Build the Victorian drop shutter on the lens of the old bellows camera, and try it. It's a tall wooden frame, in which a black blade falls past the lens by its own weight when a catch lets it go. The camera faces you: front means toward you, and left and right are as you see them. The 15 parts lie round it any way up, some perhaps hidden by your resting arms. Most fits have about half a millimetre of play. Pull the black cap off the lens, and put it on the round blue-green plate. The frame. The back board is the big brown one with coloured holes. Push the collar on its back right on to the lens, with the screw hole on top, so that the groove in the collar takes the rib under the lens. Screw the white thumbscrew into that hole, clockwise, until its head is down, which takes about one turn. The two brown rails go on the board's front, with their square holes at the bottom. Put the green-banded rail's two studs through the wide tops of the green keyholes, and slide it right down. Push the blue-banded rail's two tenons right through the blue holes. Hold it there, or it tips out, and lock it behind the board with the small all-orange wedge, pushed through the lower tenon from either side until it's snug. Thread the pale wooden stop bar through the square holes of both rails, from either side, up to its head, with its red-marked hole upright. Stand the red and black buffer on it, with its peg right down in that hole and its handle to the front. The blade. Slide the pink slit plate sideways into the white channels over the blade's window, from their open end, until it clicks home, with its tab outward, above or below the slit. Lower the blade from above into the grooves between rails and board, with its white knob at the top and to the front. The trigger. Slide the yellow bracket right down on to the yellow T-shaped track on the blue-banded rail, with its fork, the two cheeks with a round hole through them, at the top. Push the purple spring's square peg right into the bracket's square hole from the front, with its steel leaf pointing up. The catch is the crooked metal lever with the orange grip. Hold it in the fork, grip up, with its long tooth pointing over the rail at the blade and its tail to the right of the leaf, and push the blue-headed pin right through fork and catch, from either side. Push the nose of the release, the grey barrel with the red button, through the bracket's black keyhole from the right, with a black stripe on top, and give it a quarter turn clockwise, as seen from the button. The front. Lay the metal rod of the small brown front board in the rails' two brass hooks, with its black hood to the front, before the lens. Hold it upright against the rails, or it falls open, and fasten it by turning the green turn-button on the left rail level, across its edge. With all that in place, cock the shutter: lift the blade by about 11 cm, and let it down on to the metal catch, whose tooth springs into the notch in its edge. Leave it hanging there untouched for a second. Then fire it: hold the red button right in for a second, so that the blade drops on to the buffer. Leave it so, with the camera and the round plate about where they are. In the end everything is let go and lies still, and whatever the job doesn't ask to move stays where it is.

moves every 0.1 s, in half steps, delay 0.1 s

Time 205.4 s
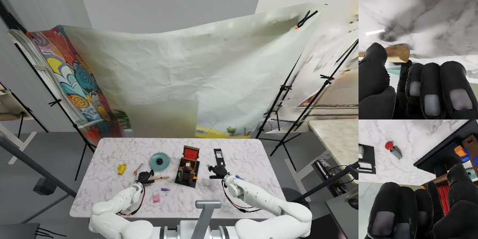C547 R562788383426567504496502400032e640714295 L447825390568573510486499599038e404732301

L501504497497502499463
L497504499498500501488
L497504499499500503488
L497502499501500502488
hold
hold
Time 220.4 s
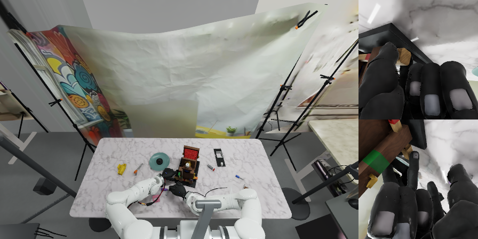C547 R494812364459590516562540432032e602744323 L497819389568570481526501597017e416736316

L512498498
L510498498
L508500499
L507500497
L506500498
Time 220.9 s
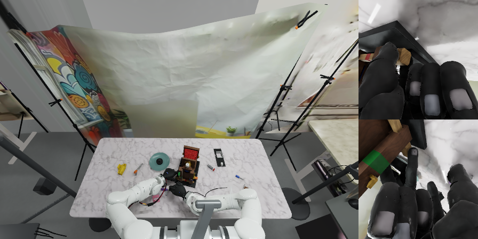C547 R494812364459590516562540432032e602744323 L499819389568570481526501597017e417737316

hold
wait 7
L502500499501500497529
L502500499501500497529
L502500499500500500518
hold
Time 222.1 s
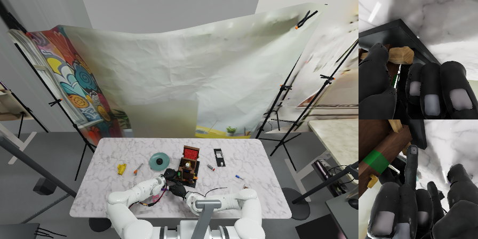C547 R494812364459590516562540432032e602744323 L500819388569570481526501597038e417737316

L496502501
L494502502
L494500502
L494500502
L494502502
L493502503
L493502503
L493502503
L493502503
L493502503
L493502503
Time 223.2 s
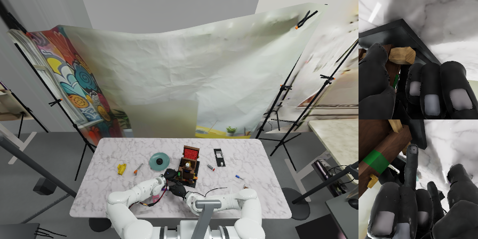C547 R494812364459590516562540432032e603744323 L500819388569570481526501597038e417737316

L496502501
hold
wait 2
R526482501 L486488503
R549466500 L472474506501500502500
R559458498501504502500 L467464509503502501500
